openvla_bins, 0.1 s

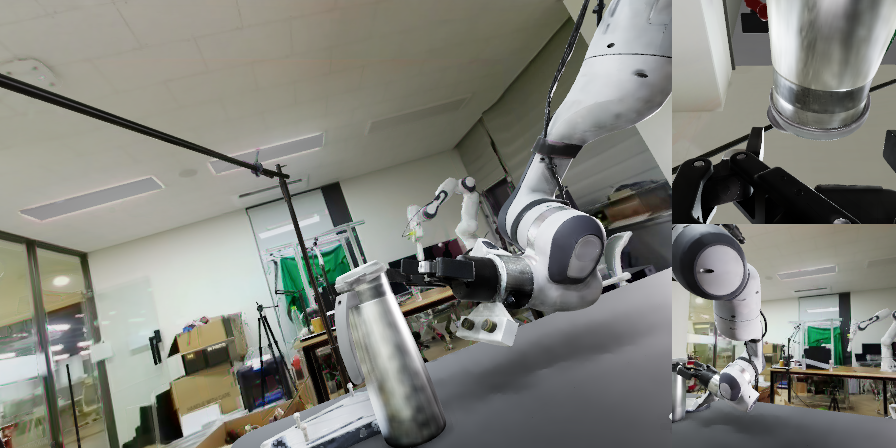R 90 76 539, -99 -10 -9, 12 -28 -95, 87. Camera 207, -32 -92 22

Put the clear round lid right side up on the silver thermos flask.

133 126 129 128 128 128 255
